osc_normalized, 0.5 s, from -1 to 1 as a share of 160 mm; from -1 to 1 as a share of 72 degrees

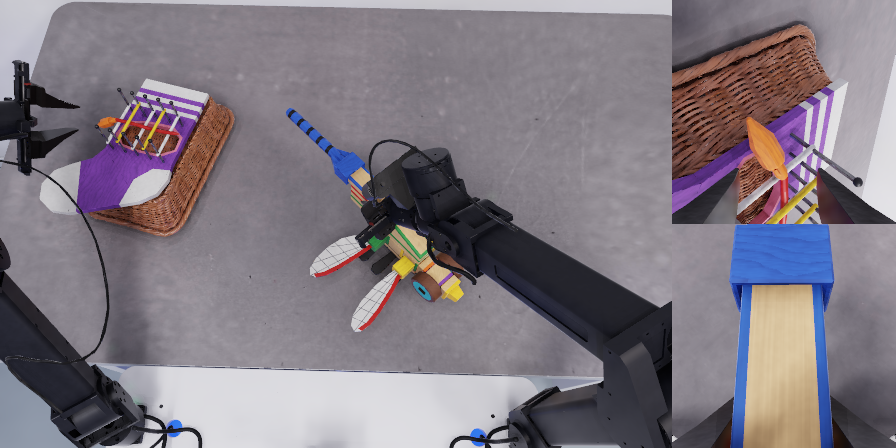R 345 -66 98, 50 49 -71, 69 -73 -1, 31. L 462 434 131, 53 -53 -67, 70 -18 69, 36. Camera -12 -14 824, 39 1 -92, 3 -100 0

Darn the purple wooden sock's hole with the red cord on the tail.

[-0.091, -0.483, 0.029, 0.004, -0.016, -0.390, 0.64, -0.008, 0.012, 0.009, 0.000, 0.000, 0.000, 0.18]
